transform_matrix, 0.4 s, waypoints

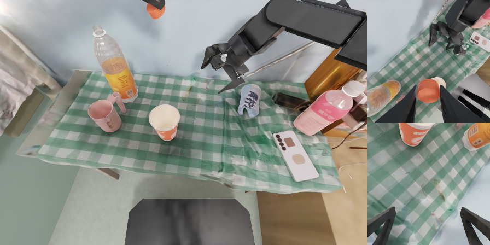R 596 -66 145, -2 54 -84, 75 56 34, 92. L 562 78 377, 28 -42 -86, -76 -65 7, 31. Base. Camera 220 23 521, 50 0 -87, 0 -100 0
right matrix: -0.661 0.750 -0.017 0.596 0.627 0.565 0.536 -0.066 0.411 0.344 -0.844 0.145; gripper: 0.092
left matrix: 0.589 -0.759 0.279 0.562 -0.633 -0.647 -0.425 0.078 0.502 0.074 -0.862 0.377; gripper: 0.031
base: 0.000 0.000 0.000

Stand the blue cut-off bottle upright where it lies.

right matrix: -0.852 0.524 0.006 0.586 0.511 0.829 0.228 -0.146 0.114 0.197 -0.974 0.131
left matrix: 0.302 -0.925 0.231 0.547 -0.710 -0.380 -0.593 0.024 0.636 0.015 -0.772 0.338; gripper: 0.000
base: 0.000 0.000 0.001
